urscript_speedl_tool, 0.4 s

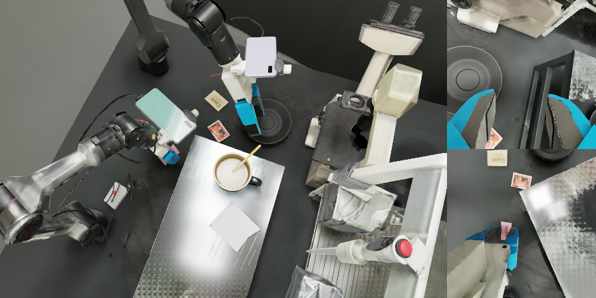R -163 970 277, 14 98 14, 68 1 -74, 30. L 93 841 323, 42 82 -38, -12 -36 -92, 59. Camera 1014, 0 96 28, 100 0 0

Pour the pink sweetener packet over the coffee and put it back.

speedl(in_tool([0.065, 0.007, -0.222, 0.00, 0.64, 0.00]), a=5) # right
rq_move(207) # right
speedl(in_tool([0.000, 0.000, 0.000, 0.00, 0.00, 0.00]), a=5) # left
rq_move(152) # left
